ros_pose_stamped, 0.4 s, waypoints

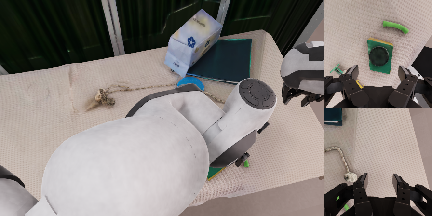R 406 -486 131, 0 0 -100, -36 -93 0, 46. L 309 -204 125, 2 0 -100, -90 -44 -2, 74. Camera 108 12 851, 45 -10 -89, -22 -98 0
right_pose: {position: {x: 0.4064, y: -0.4859, z: 0.1312}, orientation: {x: 0.983, y: -0.185, z: 0.002, w: 0.001}}
right_gripper: {position: 0.0462}
left_pose: {position: {x: 0.3087, y: -0.2043, z: 0.1250}, orientation: {x: -0.848, y: 0.530, z: -0.008, w: 0.006}}
left_gripper: {position: 0.0745}

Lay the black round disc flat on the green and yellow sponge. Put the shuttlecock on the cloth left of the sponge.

right_pose: {position: {x: 0.4065, y: -0.4859, z: 0.1312}, orientation: {x: 0.983, y: -0.185, z: 0.002, w: 0.002}}
right_gripper: {position: 0.0457}
left_pose: {position: {x: 0.3065, y: -0.2040, z: 0.1305}, orientation: {x: -0.847, y: 0.531, z: -0.004, w: 0.003}}
